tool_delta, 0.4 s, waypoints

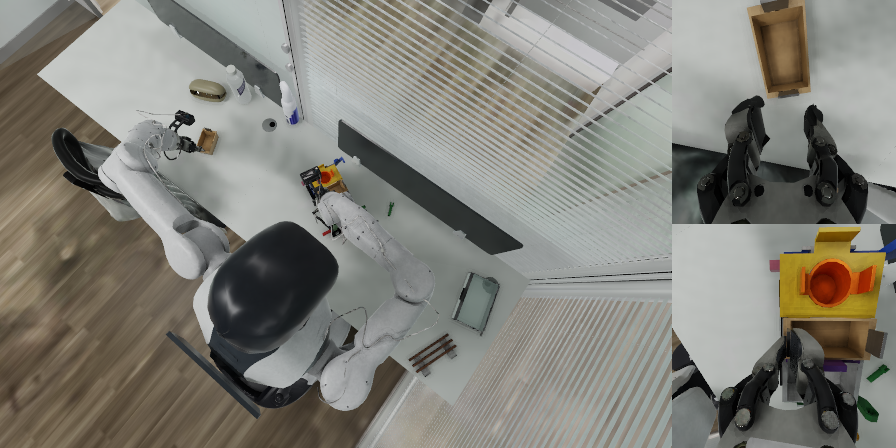R -48 1114 359, -24 85 46, 88 0 47, 3. L -597 1216 607, 13 94 32, 93 0 -37, 42. Camera 1312, 1 98 22, 100 -1 0

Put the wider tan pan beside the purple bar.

R495499510500500500497 L500500500500500500501
